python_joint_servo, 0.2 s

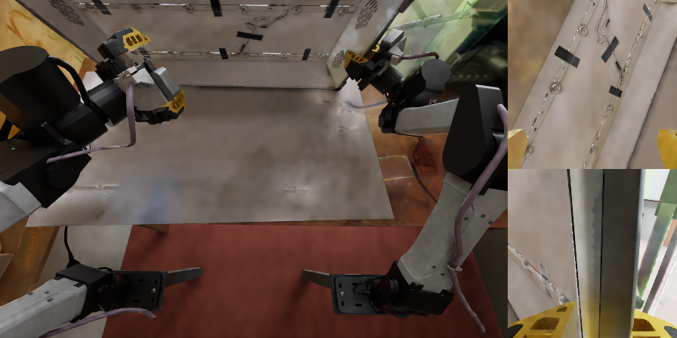R joints -10 133 75 73 -54 -2, 562 -262 176, 70 69 16, 65 -72 24, 20. L joints -14 70 46 14 18 59, 382 156 278, 84 -52 -17, -42 -40 -82, 88. Camera 69 -16 564, 39 1 -92, 1 -100 0
right.servo_j([-0.171, 2.324, 1.305, 1.282, -0.936, -0.037])
right.gripper.move(0.020)
left.servo_j([-0.239, 1.218, 0.798, 0.236, 0.319, 1.033])
left.gripper.move(0.088)

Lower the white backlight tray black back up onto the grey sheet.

right.servo_j([-0.184, 2.331, 1.312, 1.279, -0.921, -0.030])
right.gripper.move(0.000)
left.servo_j([-0.394, 1.274, 0.923, 0.119, -0.039, 1.108])
left.gripper.move(0.089)
